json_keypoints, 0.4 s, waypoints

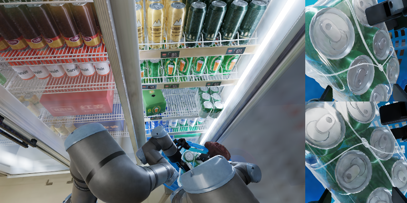R 334 -283 -83, 33 47 -82, 64 52 56, 88. L 301 -186 -80, -42 -51 -75, -65 -41 64, 88. Camera 73 2 890, 60 0 -80, -1 -100 0
{"right": {"points": [293.9, -339.0, 15.7, 299.2, -310.9, -112.7, 368.5, -254.8, -52.5]}, "left": {"points": [352.3, -125.2, 10.4, 266.5, -208.0, -45.1, 336.4, -164.3, -114.2]}}

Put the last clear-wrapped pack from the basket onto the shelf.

{"right": {"points": [294.1, -334.8, 20.1, 299.1, -304.7, -107.8, 368.5, -249.9, -47.2]}, "left": {"points": [351.8, -126.0, 20.0, 265.9, -209.9, -33.6, 335.6, -167.5, -103.7]}}
